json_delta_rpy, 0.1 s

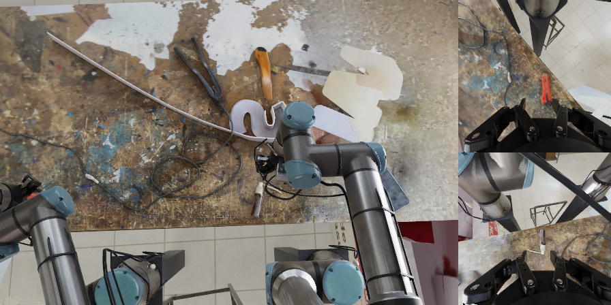R 296 -140 164, -35 10 -93, 21 98 2, 58. L 260 578 173, 7 3 -100, -75 66 -3, 67. Camera 150 3 1333, 19 -1 -98, -3 -100 0

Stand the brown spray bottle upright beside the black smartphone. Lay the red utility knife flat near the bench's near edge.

{"right": {"position": {"x": -2.8, "y": 2.6, "z": -11.4}, "rotation": {"roll": 0.1, "pitch": 0.6, "yaw": 0.0}}, "left": {"position": {"x": -1.0, "y": 2.0, "z": -11.5}, "rotation": {"roll": -0.1, "pitch": 0.2, "yaw": 0.6}}}
